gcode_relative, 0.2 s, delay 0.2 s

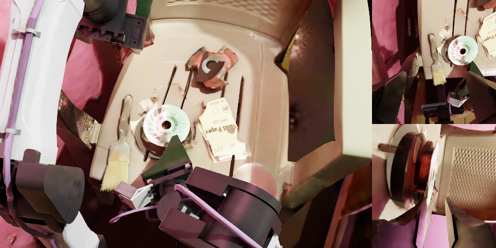R 257 43 60, 88 42 -22, 20 9 98, 27. L 373 154 266, 40 -8 -91, -18 -98 0, 87. Camera 13 1 801, 37 3 -93, 7 -100 0

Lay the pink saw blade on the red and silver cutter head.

T1 G91 G1 X0.2 Y0.1 Z0.7 A0.2 B0.0 C0.0 S27.7
T2 G91 G1 X0.0 Y0.0 Z0.0 A0.0 B0.0 C0.0 S86.9
